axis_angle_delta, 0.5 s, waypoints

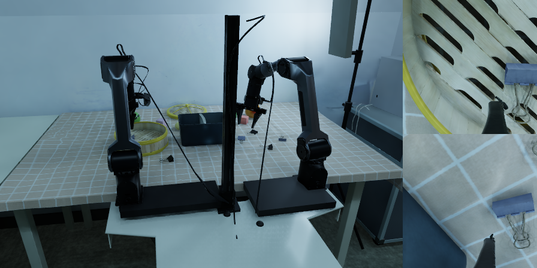R 366 -180 74, -10 19 -98, -56 -82 -10, 57. L 388 313 96, 5 0 -100, -100 -4 -5, 52. Camera -801 186 565, 90 -13 -41, -14 -99 0

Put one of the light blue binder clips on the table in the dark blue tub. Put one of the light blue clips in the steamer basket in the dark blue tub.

right position: 0.0 1.0 -5.9; rotation: -0.27 0.95 -0.16 8.1; gripper: 5.8
left position: 0.3 0.1 -5.7; rotation: 0.00 1.00 0.00 3.9
